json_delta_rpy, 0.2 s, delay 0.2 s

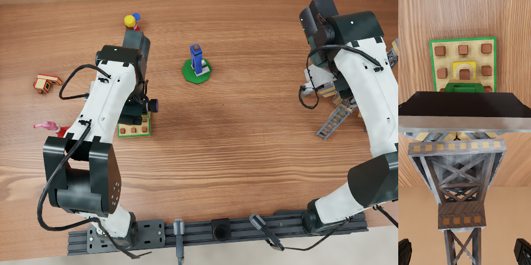R 319 -332 247, 12 -71 -70, 99 10 7, 82. L 323 221 122, 4 23 -97, 100 -8 2, 72. Camera -4 50 883, 31 -1 -95, -7 -100 -1

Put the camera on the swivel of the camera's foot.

{"left": {"position": {"x": -0.6, "y": 0.3, "z": -6.2}, "rotation": {"roll": 0.2, "pitch": 0.1, "yaw": 0.3}, "grip": 0.59}}
